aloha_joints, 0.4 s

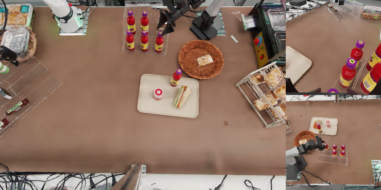R joints -8 69 46 -3 0 0, 370 -51 206, 89 -12 -44, -13 -99 0, 53. Camera 844 473 1049, -18 -28 -94, -83 56 -1
[-0.140, 1.204, 0.805, -0.058, -0.005, -0.001, 0.71]

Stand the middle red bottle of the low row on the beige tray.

[-0.043, 1.284, 0.942, -0.052, 0.381, 0.210, 0.72]
